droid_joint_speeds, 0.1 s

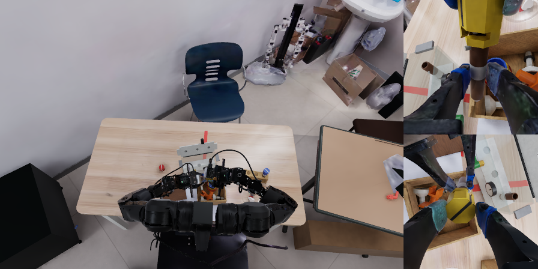R joints 30 47 -54 117 36 26 -53, 241 -16 205, 25 56 -79, 97 -12 22, 29. L joints -22 -44 63 89 -7 -18 -14, 257 9 148, 33 -85 -41, -92 -19 -34, 17. Camera -176 15 1324, 50 2 -86, 4 -100 1

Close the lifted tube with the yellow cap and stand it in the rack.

[0.00, 0.01, -0.01, -0.02, -0.01, 0.00, 0.03, 0.83, 0.00, 0.00, 0.00, 0.00, 0.00, 0.00, 0.00, 0.97]
